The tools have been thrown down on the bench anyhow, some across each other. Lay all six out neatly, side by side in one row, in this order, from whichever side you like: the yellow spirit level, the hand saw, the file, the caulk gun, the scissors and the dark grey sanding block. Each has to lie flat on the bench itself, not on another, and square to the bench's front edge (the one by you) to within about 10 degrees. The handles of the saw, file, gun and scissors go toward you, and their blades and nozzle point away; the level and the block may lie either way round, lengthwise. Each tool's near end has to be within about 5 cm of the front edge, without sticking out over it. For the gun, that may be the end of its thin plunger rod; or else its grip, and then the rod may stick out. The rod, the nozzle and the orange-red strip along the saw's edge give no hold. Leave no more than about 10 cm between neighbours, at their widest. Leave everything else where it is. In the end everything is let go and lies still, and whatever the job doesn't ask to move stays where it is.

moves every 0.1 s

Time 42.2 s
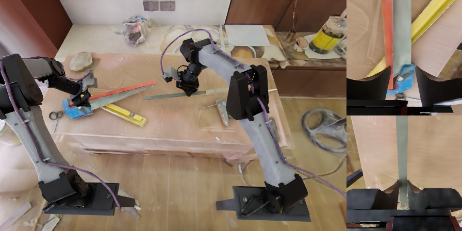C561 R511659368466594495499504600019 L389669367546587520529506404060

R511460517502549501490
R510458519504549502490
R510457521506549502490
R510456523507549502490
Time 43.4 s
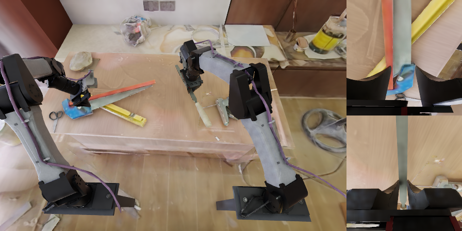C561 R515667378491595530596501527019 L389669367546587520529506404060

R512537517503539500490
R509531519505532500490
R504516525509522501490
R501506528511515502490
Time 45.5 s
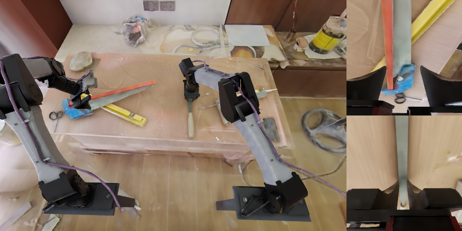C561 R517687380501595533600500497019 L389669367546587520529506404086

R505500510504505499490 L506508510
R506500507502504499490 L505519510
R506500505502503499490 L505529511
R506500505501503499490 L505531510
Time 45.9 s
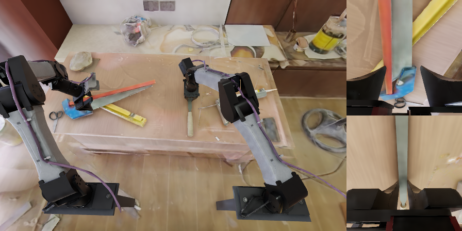C561 R517687381501594534600500496019 L389674368546587519529506404087

R506500504501503499490 L505530507
R505500504 L504520506
R505500502 L505514504
R504500501 L505508504
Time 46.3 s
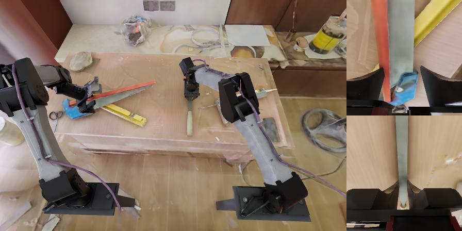C561 R517687382502594535600500493019 L389680368546587519529506404087

R503500500 L505506505
R503500500 L505505504
R503500500 L505505504
R503500500 L505505504
R502500500 L505505504
R502500500 L504504504
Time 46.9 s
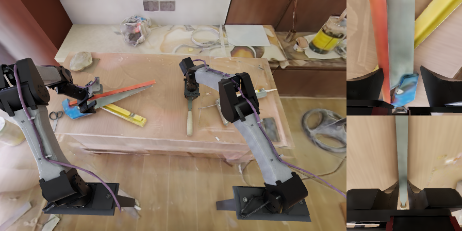C561 R517687382502594535600500493019 L390681369546587519528506404087

R502500500 L502502503
L500501503
L500501503
L500500503
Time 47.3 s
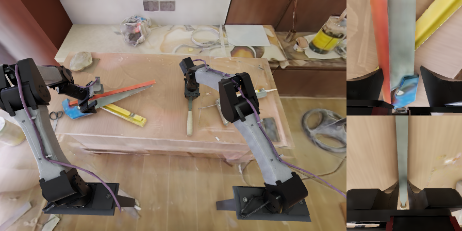C561 R518687383502594535600500493019 L390682369546587519528506404087

hold
hold
hold
hold
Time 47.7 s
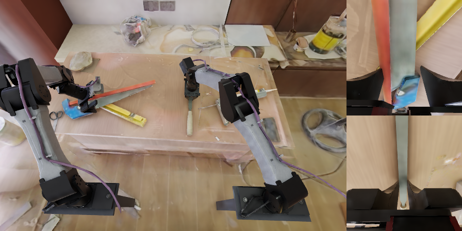C561 R518687383502594535600500493019 L390682370546587519528506404087

L500500500500501500460
L500500499500501500460
L500501498499501500460
L500501497499500500460
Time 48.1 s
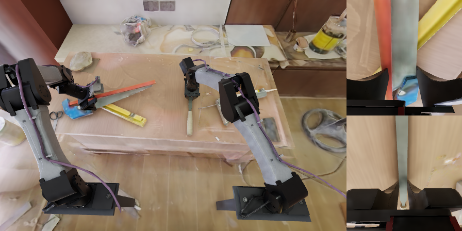C561 R518687383502594535600500493019 L390682370545587520528507404063

L500501499500500500460
L500501498499500500460
L500501497
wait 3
R501500500500499500540
R501500500500499500540
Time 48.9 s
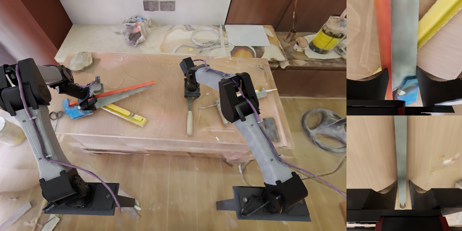C561 R519687383504593536600499492042 L390682370545587520528507404063

R499500499500499500532
R491500496
R488500495
R490500496
R490500496
R490500496
R490497497 L499496501501500501490
R489493499500499503500 L499492503
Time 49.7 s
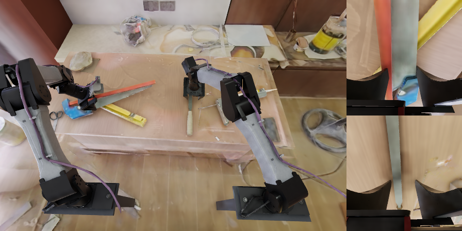C561 R521687384505593536600498491060 L390682370545587520528507404063

R487476503503499504500 L498475506503500501490
R484459508505499505500 L497458509504500502490
R490439507505502505500 L504446512505497502490
R496419508506506505500 L510436519508494503490
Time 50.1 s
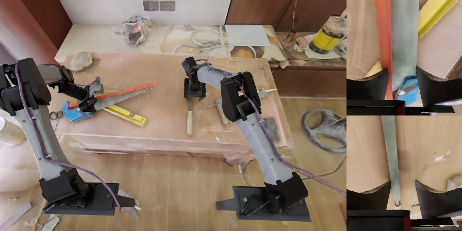C561 R523686381508595531599495491060 L391680367545588514529500404063

R511412513509516506500 L529436526510487503490
R528413516511527507500 L548442525510481502490
R552435508509539506500 L567454522506474500490
R568459497505547505500 L578464514502469498490
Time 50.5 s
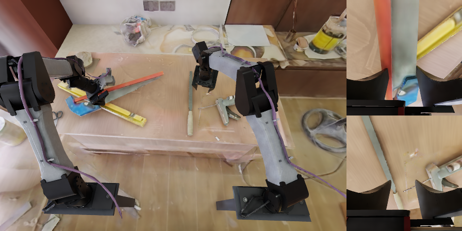C561 R536668383516593533594497465060 L407673372538590524542507409063

R573478488502551504500 L579468511500464497490
R573485486502552504500 L577467510499461497490
R567484491505551503500 L573465512500459497490
R563482496508551502500 L571464514502458498490
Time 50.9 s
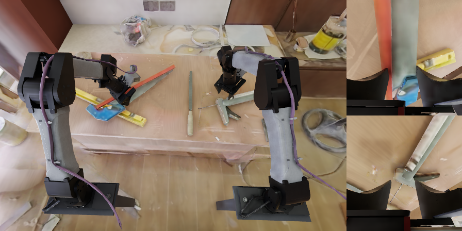C561 R565672376531594514563490423060 L435674370528593525566501425063

R550480501510544502500 L571464516503458498490
R539481504510537502500 L572463521504457499490
R520481505509525502500 L574463529506457498490
R506481507508516502500 L575471530506458498490
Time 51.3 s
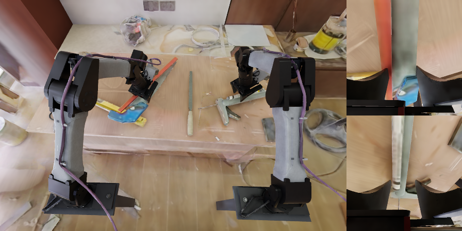C561 R581672375536593505532493406060 L460670371515595529588501452063

R496481508508509502500 L573482524505458497490
R492481508507505502500 L571488523505459497490
R491481507506503502500 L561494524507464496490
R491481506505502502500 L551497526509469496490
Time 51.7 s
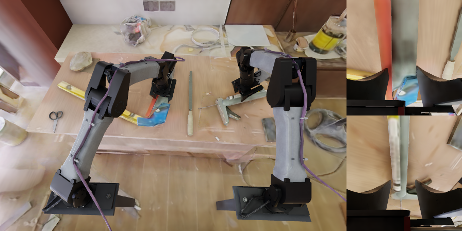C561 R582672375537593505528494404060 L480674372503596527598503479063

R490481506505502502500 L532503524510477496490
R490481506505501502500 L519508523510483496490
R492481507505501502500 L510508521509489497490
R492483505504500502500 L508507520509493497490
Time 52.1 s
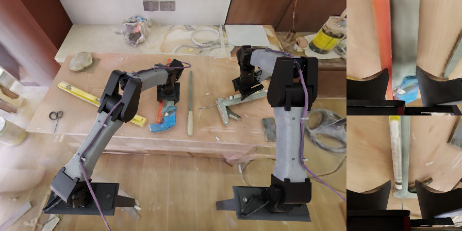C561 R581671376537593506526496404060 L487684373498596529600504496063

R493488504503500501500 L507502518508496497490
R494496501 L507498516507497497490
R496502498 L507497515507497497490
R499504497 L506499515507497497490
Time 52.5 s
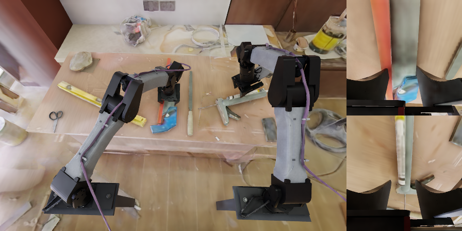C561 R580667377536593509526499404060 L488688375499595531600503497063

R500504497 L505500512506497498490
R501502498 L503502510504497499490
R501502499 L502502509504497499490
L502502509504497499490
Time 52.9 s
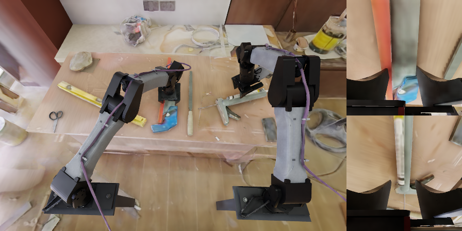C561 R579667377536593509526499404060 L488688376499595532600502497063

L502502508504497499490
L502502508504497499490
L502502508504497499490
L502502508504497499490
L501502508504497499490
L501502508504497499490
L500502505503498500490
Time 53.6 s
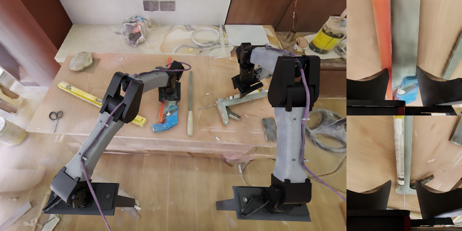C561 R579667377536593509526499404060 L489688377501594534600500498063

L499502504502498501490
L498501503
L498501503
L498501503
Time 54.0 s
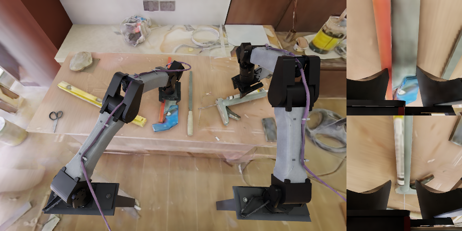C561 R579667377536593509526499404060 L489688377501594534600500498063

R499503499500500500524 L498501503
R498504499500500500524 L498501503
R496515498500500500513 L498501503
R493523500 L498501503
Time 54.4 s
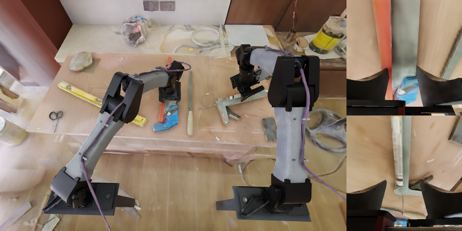C561 R579669376536593508526498404084 L489688377501594534600500499063

R492531499 L498501503
R492537498 L498501503
R494541496 L498501503
R497543494496500500500 L498501503
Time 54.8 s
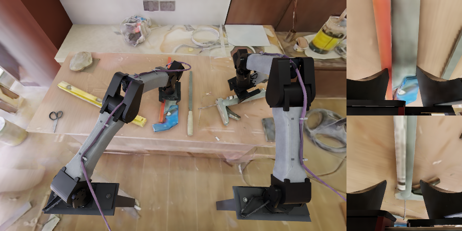C561 R578676377536593511527501404084 L489688377501594534600500499063

R497535494496500500500 L498501503
R497525496 L498501503
R497517498 L498501503
R497514499 L498501503
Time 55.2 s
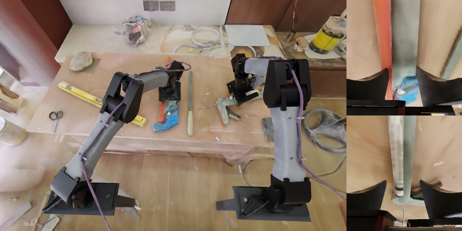C561 R578680376536593509527499404084 L489688377501594534600500499063

R497514498 L498501503
R497514498 L497501503
R497514498 L498501502
R497513497 L498501502
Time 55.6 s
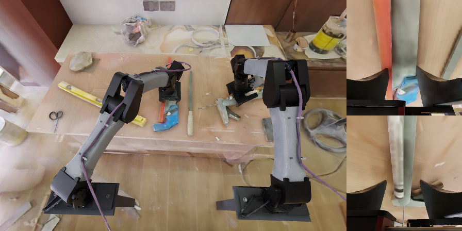C561 R578682375536593508527498404084 L489688377501594534600500499063

R498509498 L497501502
R499502501 L497501502
R500499502 L497501502
R500499502 L497501502
L498501502
L497501502
L497501502
L497501502
L497501502
L497501502
L498501502
L497501502
L497501502
L497501502
L497501502
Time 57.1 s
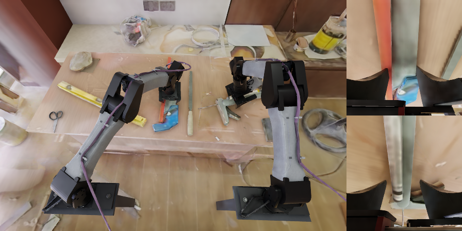C561 R577684375536593508527498404084 L489688377501594534600500499063

R500499501501500500460 L498501502501499501525
R500499501501500500460 L498501502501499501525
R500499500500500500460 L498501502501499501522
R500499499500500500460
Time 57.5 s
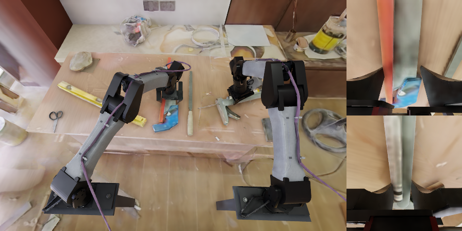C561 R577684375536593508527498404037 L489688378499593536600501500086

R500499500500500500464
R500499500500500500464
R500499500500500500464
R500496501 L501495500500501500500
R500492503502500500490 L502490502501501499500
R499475507503500500490 L504471506503501498500
R499458510505500500490 L506452509504501497500
R496440513506497500490 L496440509505501497500
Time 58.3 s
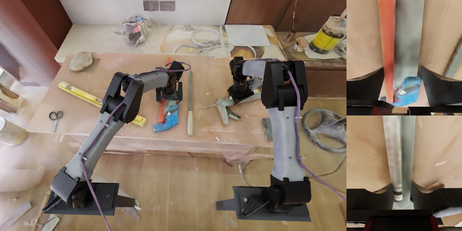C561 R577684374535593506527496404037 L488688377498594534600502501086

R493423515507493500490 L489427511506500496500
R484420523510484500490 L468430510507499495500
R477420533514476500490 L447441509507498496500
R469431531513467499490 L424458505505497497500
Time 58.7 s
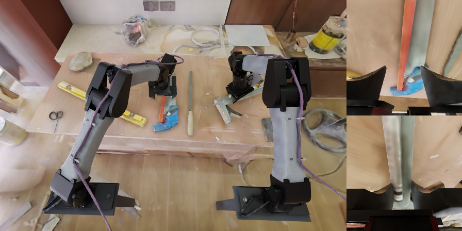C561 R572675373532594509540495408037 L477676377497593537600501504086

R464444526511461499490 L413470499503497498500
R463454518508458499490 L413474493501499498500
R464460508504456498490 L416473492502500498500
R466466505503456497490 L419471492503501497500
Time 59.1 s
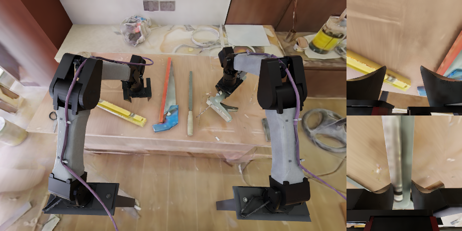C561 R559673377524595523572499431037 L445677373493594534599503512086

R466468506504456498490 L420471492503502497500
R467474508504458498490 L420472492502502497500
R469481509505459499490 L420473492503502497500
R476492509505466499490 L421474494504502497500
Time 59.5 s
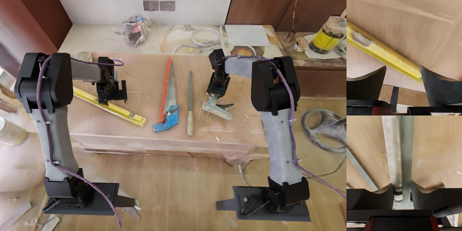C561 R547674377512595530594500465037 L416676368491595530598504519086

R483503507504473499490 L421474496505503497500
R492511504502483498490 L421473498506503497500
R498519502501489498490 L421473498507503498500
R502518499500494498490 L420473500507503498500
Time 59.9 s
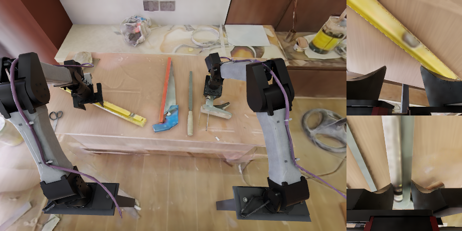C561 R544679379506594534598501480037 L391676363490595528597503524086

R502512500501496498490 L419472504507503498500
R501503503502497499490 L417475507508503499500
R501501504502497499490 L418484503507503499500
R501502503502497499490 L420492498505503498500
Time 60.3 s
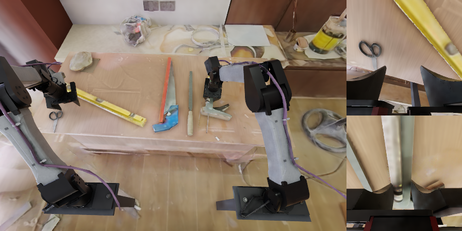C561 R544684378507594534598500481037 L359673361489595529596502529087

R501504502501497499490 L421495499505503499500
R501504501 L431504502506503499500
R501503500 L441512504506504500500
R501503500 L464510506506505499500
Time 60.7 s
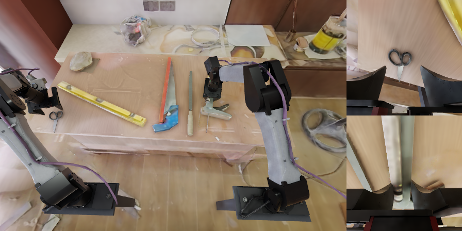C561 R544684379507594534598500481037 L336680359489595529595501532087

R501503500 L481505506505505499500
R501503500 L491492509506505499500
R501503500 L494484512506504500500
R501503500 L494481511506503500500
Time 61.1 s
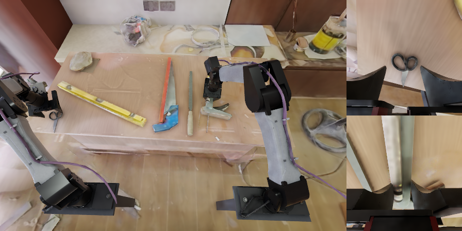C561 R544684379507593535598499482037 L334684358490595529595501530087

R501503499 L495483509506503500500
R501502499 L496484508506503500500
R500502498 L496484508506503499500
R500502498 L496485507505502500500
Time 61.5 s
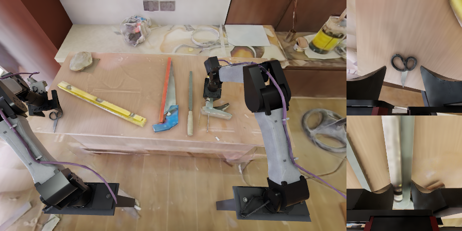C561 R544684379507593535599499483037 L334684359492595531596499528087

R501502498 L494485506504501501500
R501502498 L495486505503500501500
R501502498 L495487505
R501502498 L496488504
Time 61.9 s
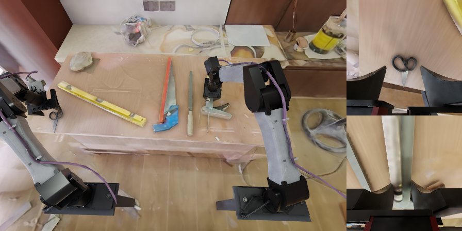C561 R544684379507593535599499483037 L333683360492594533596498528087

R500501498 L497490503
R500502498 L498491502
R500501498 L498492502
R501502498 L499495501
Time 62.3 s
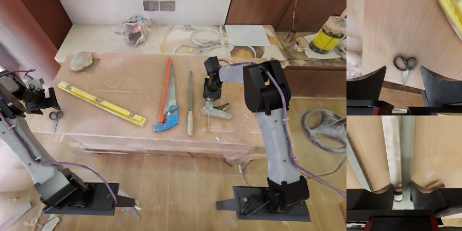C561 R544684379507593535599499483037 L333680361491594534596499528087

R501502498
R500502498 L501502499
R500501498 L501503499
R500501498 L501503499
R500502498 L501503499
R500501498 L500503499
R501501498 L500503499
R501502498 L500502499
R500502498 L500502499
R500501498 L500502499
R500501498 L501506499
R500502498 L503509499
R500502498 L505516499
R501502498 L507523498
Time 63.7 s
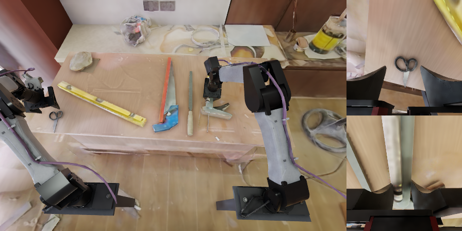C561 R544684379507593535599499483037 L331679362489592537596500528087

R501501498 L510529495
R500501498 L512536491496500497500
R500501498 L513535489495500496500
R500501498 L514537488494500496500
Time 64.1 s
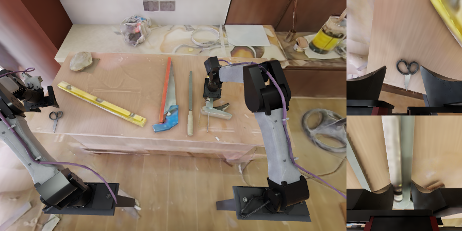C561 R544684379507593535599499483037 L330680363487591539596501528087

R500501498 L515535487494500495500
R500501498 L514533487495500496500
R501501498 L514530488495500496500
R501501498 L515530488495500495500
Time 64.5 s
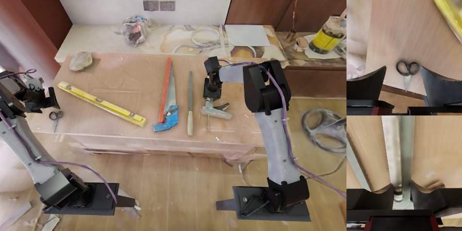C561 R544684379507593535599499483037 L330681363487591538596501528087

R500502498 L514529488495500496500
R500501498 L514528488495500496500
R500502498 L512526489495500496500
R501502498 L508517493497500497500
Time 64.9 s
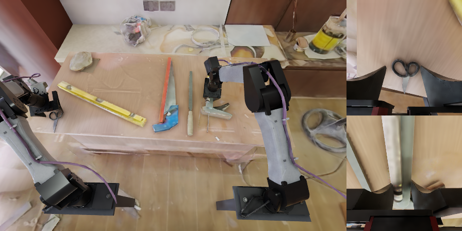C561 R544684379507593535599499483037 L332687360490593535596500528087

R500501498 L504507498
R500501498 L503503499
R500501498 L503503499
R500501498 L503503499499500499460
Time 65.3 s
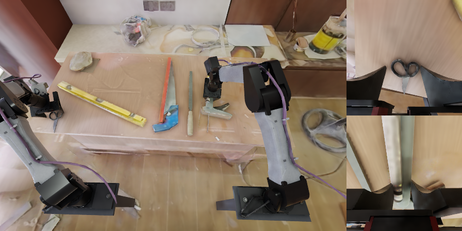C561 R544684379507593535599499483037 L333688360490593535596500528078

R500502498 L503503499499500499460
R501501498 L503503500500500499460
R501501498 L503503500500501499460
R500502498 L504503500500501499460
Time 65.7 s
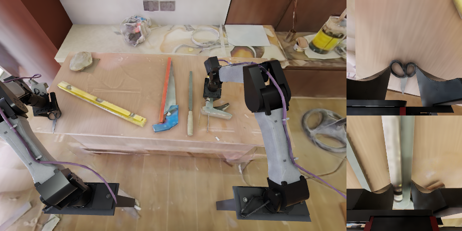C561 R544684379507593535599499483037 L333688360490593534596500528062

R500502498 L504503500500501499460
R500501498 L503503500
R500501498 L503503499
R500501498 L504503500
R501502498 L504503500
R501501499 L504503500
R500501498 L504503500
R500501498 L503503500
R500501498 L504503499
R500501498500500500540 L504503500
R500502498499500500540 L503503500
R501501498499500500540 L504503499
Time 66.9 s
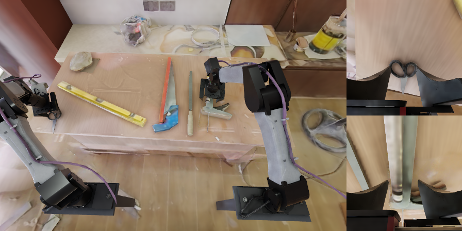C561 R544685379505594535599499486077 L333688360490593534596500528062

R501498501500502500513 L504503500
R500497502501503500508 L504503500
R500497502501503500500 L504503500
R501497502 L504503499
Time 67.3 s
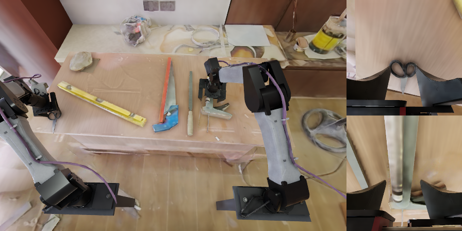C561 R544685378505594535599499486086 L333688360490593534596500528062

R501497502 L504503500
R501498502 L504503500
R500494504 L502498501
R500490505502501500500 L501494502501501500490
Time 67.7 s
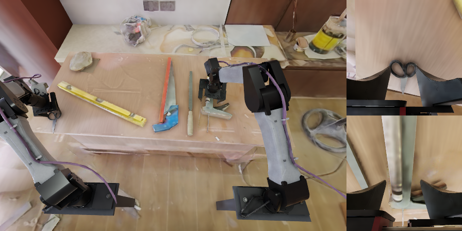C561 R544685378506594534599499485086 L333688360490593534596500528062

R498473511505500501500 L500475507503502501490
R495456517509498502500 L500457510504503503490
R492435514511490502500 L514441511504511503490
R489415510514482501500 L526426515505518504490
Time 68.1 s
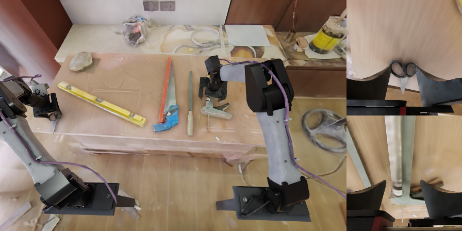C561 R544682378506594535599499485086 L335686357493595531596498528062

R484416500517469501500 L544427522508530505490
R478430491518457501500 L559439526509539506490
R474458478515448502500 L573458522508545504490
R473480469513442502500 L578472519506548503490
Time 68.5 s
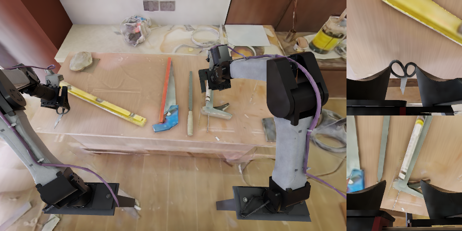C561 R540661376487585551597501523086 L357674360505594533599498490062

R473490467512440504500 L579477515506549502490
R472489469513440507500 L577475515507549502490
R472483478513447509500 L578472514507549501490
R476478487514455511500 L579471514507549500490
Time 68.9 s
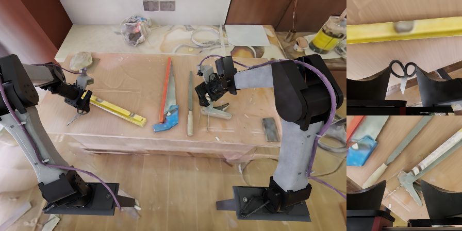C561 R533664365458582540573504568086 L384674360522595523583495445062

R481476495512468510500 L580473513507549500490
R485476498511477508500 L580475512508549499490
R489477501509485506500 L579475512508549498490
R492478502507490505500 L579475513508548497490
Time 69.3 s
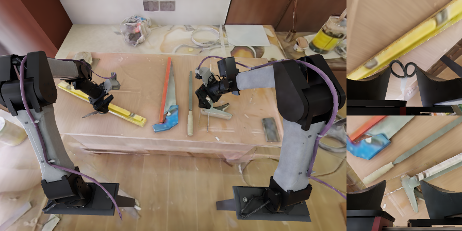C561 R530663363447577535559504581086 L408674360531594509552491415062

R495479503507494504500 L578475517509548497490
R496480504506495504500 L579475524511548496490
R497480503506496504500 L580480526511547495490
R497483504505497503500 L581489520508547495490
